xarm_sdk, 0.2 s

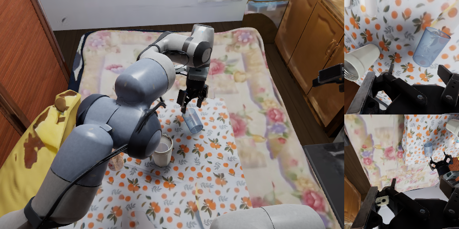R 326 -494 458, 46 25 -85, 2 96 29, 88. L 544 -169 130, -34 13 -93, 51 -81 -30, 88. Camera -127 -25 958, 62 -6 -78, -10 -100 0
right.set_servo_cartesian([325.6, -493.9, 457.6, 161.5, 25.9, 170.6])
right.set_gripper_position(850)
left.set_servo_cartesian([544.0, -169.0, 129.7, -162.4, 11.8, 36.0])
left.set_gripper_position(850)

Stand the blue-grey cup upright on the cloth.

right.set_servo_cartesian([325.5, -493.9, 457.5, 161.5, 25.9, 170.6])
left.set_servo_cartesian([557.9, -170.3, 130.9, -170.7, 17.0, 24.9])
